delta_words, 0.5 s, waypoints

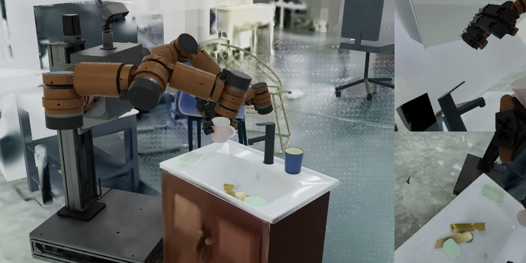R 46 523 1680, -49 85 19, -63 -19 -75, 100, tips -95 -62 158, -141 -169 150, -115 -189 151, -38 -91 42, -19 -109 35. L 114 643 1834, 32 2 -95, -91 -27 -31, 57, tips -89 67 154, -121 143 143, -90 156 148, -37 90 43, -19 109 35. Camera 778, 0 34 94, 100 0 0

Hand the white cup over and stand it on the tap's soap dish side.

R right 0 close 1t501499500i500499500m500500500r500500501l500500500 L right 76 down 44 away 47 tipnear 8 ccw 14 tipright 2 close 3t500499501i500500500m500500500r500500501l500500500
